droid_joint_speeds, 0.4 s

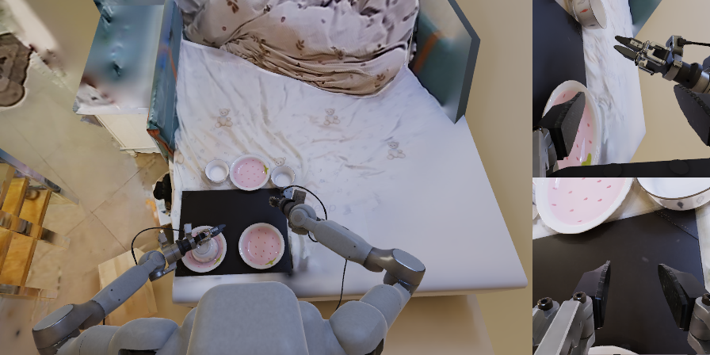R joints -24 46 -38 97 107 -13 43, 537 -92 124, 52 27 -81, -7 -93 -35, 42. L joints 50 -29 30 -87 -114 16 40, 398 129 175, 46 -87 -18, -5 -23 97, 72. Camera 60 -20 1367, 43 -3 -90, -4 -100 1

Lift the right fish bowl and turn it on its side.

[0.31, 0.13, -0.06, -0.70, -0.25, -0.43, -0.33, 0.58, -0.35, -0.68, 0.05, 0.60, 0.02, 0.56, 0.24, 0.27]
